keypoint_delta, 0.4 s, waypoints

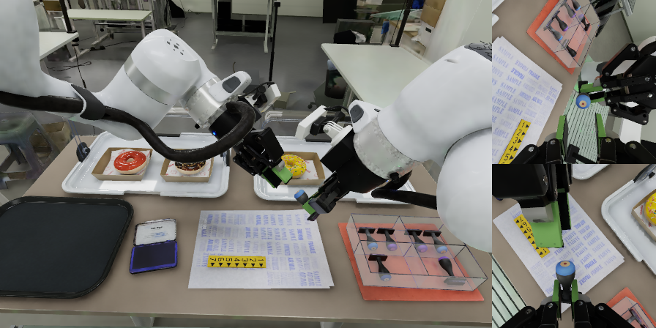R 139 396 369, -37 90 24, 59 2 81, 14. L 77 361 404, 70 58 -41, 37 -79 -49, 38. Camera 573, 2 63 78, 100 -3 0

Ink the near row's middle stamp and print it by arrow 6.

R491501501505498514487496492 L500500500502496498498504502
